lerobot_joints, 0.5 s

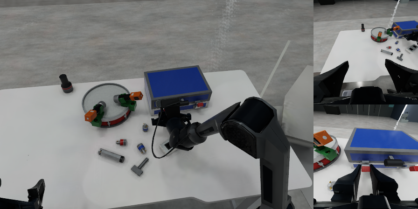R joints 41 117 -49 51 -44 -25, 416 -91 65, 88 8 -46, 10 -100 0, 22. L joints 0 0 -27 0 66 0, 98 303 223, 82 3 -57, 4 -100 0, 99. Camera -107 13 723, 65 -8 -76, -10 -99 2
{"right_j1.pos": 40.9, "right_j2.pos": 117.1, "right_j3.pos": -49.0, "right_j4.pos": 50.7, "right_j5.pos": -43.6, "right_j6.pos": -24.6, "right_grip.pos": 22, "left_j1.pos": -0.1, "left_j2.pos": -0.5, "left_j3.pos": -27.0, "left_j4.pos": 0.0, "left_j5.pos": 65.8, "left_j6.pos": -0.1, "left_grip.pos": 100}

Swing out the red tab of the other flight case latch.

{"right_j1.pos": 41.8, "right_j2.pos": 118.2, "right_j3.pos": -46.3, "right_j4.pos": 47.3, "right_j5.pos": -47.6, "right_j6.pos": -19.9, "right_grip.pos": 22, "left_j1.pos": -0.1, "left_j2.pos": -0.5, "left_j3.pos": -27.0, "left_j4.pos": 0.0, "left_j5.pos": 65.8, "left_j6.pos": -0.1, "left_grip.pos": 100}
